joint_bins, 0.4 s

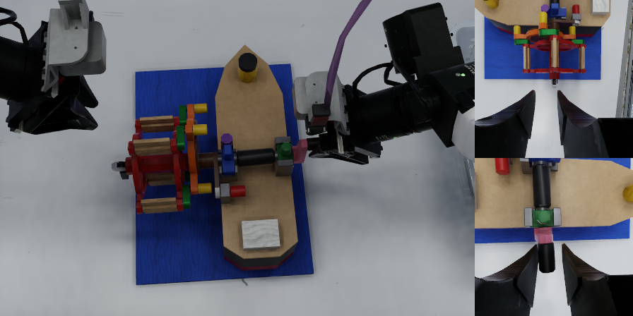R joints 18 96 74 -47 -47 -71, 316 -97 136, 1 78 -63, 99 9 13, 27. L joints -6 93 98 -81 48 72, 300 168 252, 7 -76 -65, -100 -9 0, 24. Camera 4 4 860, 37 0 -93, 2 -100 1

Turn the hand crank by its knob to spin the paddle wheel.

128 128 129 127 128 128 83 128 128 128 128 128 128 72
